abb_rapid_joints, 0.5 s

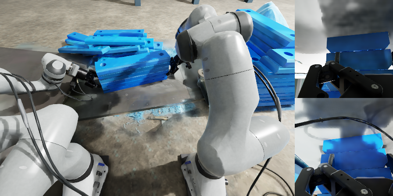R joints 19 48 -29 -89 65 105 -133, 665 -166 45, -7 65 -76, -100 -9 1, 88. L joints -94 -71 112 -118 23 130 96, 545 308 42, 7 -76 -64, 100 9 0, 88. Camera -117 -5 658, 64 -2 -77, -2 -100 1
T_ROB_R: MoveAbsJ [19.0,47.9,-29.3,-89.3,65.3,105.4,-132.7], vmax, fine, tool0;
T_ROB_R: g_MoveTo 87.6;
T_ROB_L: MoveAbsJ [-93.7,-71.2,112.4,-117.7,23.1,130.2,96.0], vmax, fine, tool0;
T_ROB_L: g_MoveTo 87.6;

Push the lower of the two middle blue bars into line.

T_ROB_R: MoveAbsJ [18.9,47.3,-29.0,-90.9,65.6,106.3,-133.7], vmax, fine, tool0;
T_ROB_L: MoveAbsJ [-93.6,-71.4,112.4,-116.5,23.1,128.6,96.5], vmax, fine, tool0;
